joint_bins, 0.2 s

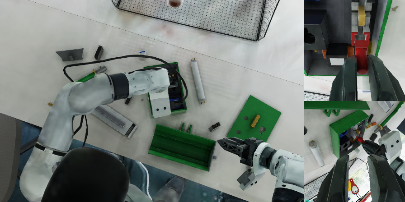R joints -66 -99 68 9 -94 -51 -70, 239 -217 156, 17 77 -62, -45 62 65, 20. L joints -110 18 -109 32 -10 -2 -67, 353 8 73, 22 12 -97, -48 88 0, 10. Camera 83 -81 889, 26 10 -96, 33 -95 -1

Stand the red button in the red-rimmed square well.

128 128 128 128 128 128 128 59 129 128 128 128 128 128 128 0
